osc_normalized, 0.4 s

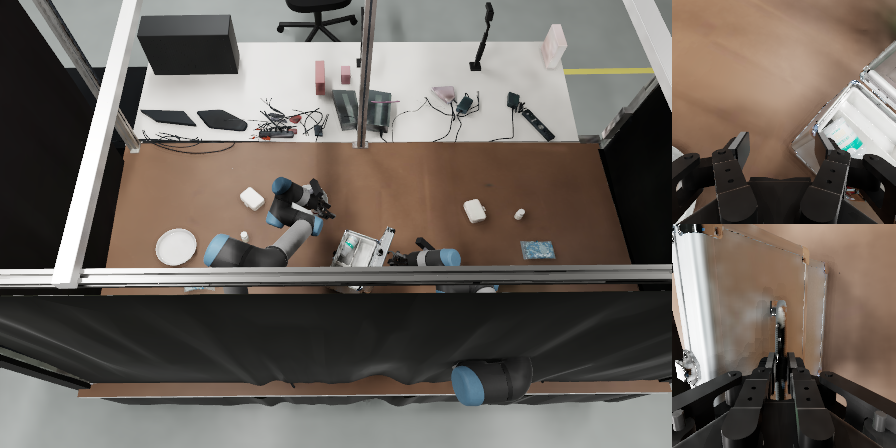R 247 -82 233, 24 65 -72, -25 -68 -69, 10. L 498 177 201, 0 -68 -74, -90 -33 30, 58. Camera -493 146 2055, 45 0 -89, 1 -100 0

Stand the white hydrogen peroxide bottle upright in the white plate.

[0.000, 0.000, 0.000, 0.000, 0.000, 0.000, 1.00, -0.306, -0.213, -0.114, 0.329, 0.013, 0.312, -0.38]
